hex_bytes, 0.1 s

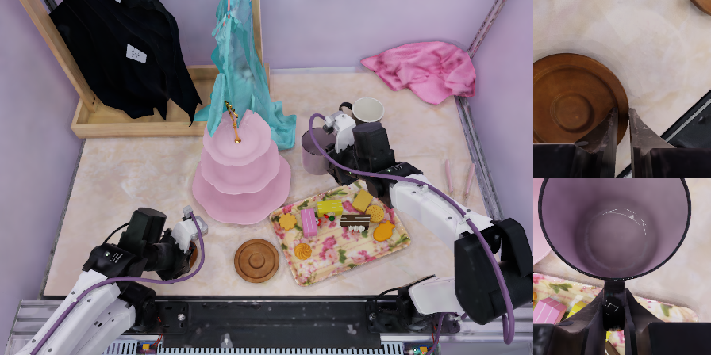R 124 838 510, -44 62 64, 84 3 55, 13. L -236 918 295, 45 83 33, 68 -8 -73, 11. Camera 954, -4 86 50, 100 5 0

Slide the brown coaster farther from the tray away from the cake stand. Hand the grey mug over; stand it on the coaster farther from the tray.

7A670A74A8148037D2FFF7AB7547AF828817802FFF
